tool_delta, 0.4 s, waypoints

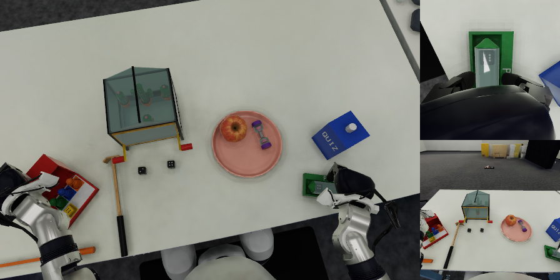R 319 728 97, -16 99 4, 13 -2 99, 38, tips -20 60 131, -21 104 125, -47 35 52. L -447 667 91, -12 98 17, -69 -21 70, 74, tips 23 39 134, 23 120 133, 49 36 55. Camera 755, 0 95 30, 100 0 0

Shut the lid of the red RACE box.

R501499502501501500504t500501500i500500500 L492485485499495506507t500500500i500500500m500500500
